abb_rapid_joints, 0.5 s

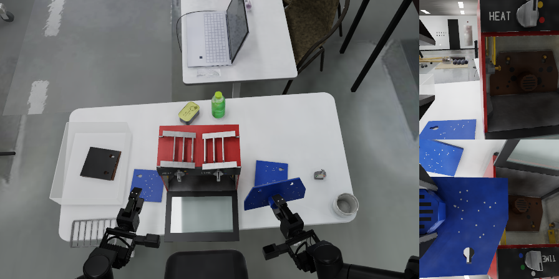R joints -38 -83 99 -135 19 38 -33, 372 -241 189, 90 35 -25, 25 4 97, 50. L joints 7 70 -46 -132 -36 43 14, 420 230 193, 94 -25 -26, -25 7 -97, 59. Camera 49 -25 1329, 45 0 -89, -5 -100 -2
T_ROB_R: MoveAbsJ [-38.3,-82.7,99.3,-134.6,19.4,37.5,-33.0], vmax, fine, tool0;
T_ROB_R: g_MoveTo 50.0;
T_ROB_L: MoveAbsJ [7.2,69.5,-46.4,-131.9,-35.9,42.6,14.0], vmax, fine, tool0;
T_ROB_L: g_MoveTo 59.2;

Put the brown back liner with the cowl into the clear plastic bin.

T_ROB_R: g_MoveTo 7.8;
T_ROB_L: MoveAbsJ [3.7,56.8,-53.0,-123.4,-47.2,39.7,13.5], vmax, fine, tool0;
T_ROB_L: g_MoveTo 60.3;
